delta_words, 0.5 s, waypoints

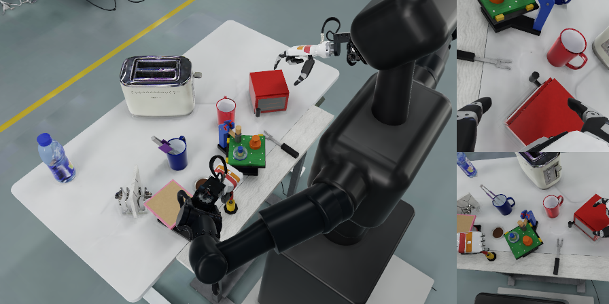R 197 935 1025, -55 74 -38, -76 -26 60, 81, tips -15 80 203, -18 183 213, -23 117 143, -43 121 142, -62 127 142. L 5 1033 608, 1 100 5, 51 -4 86, 17, tips 1 127 182, 6 170 183, 14 135 130, 34 139 128, 53 146 128. Camera 1135, 0 81 59, 100 0 0

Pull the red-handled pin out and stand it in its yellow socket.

R right 0 open 4t500501500i500499500 L right 1 down 12 tipaway 0 close 17t500500500l500500500
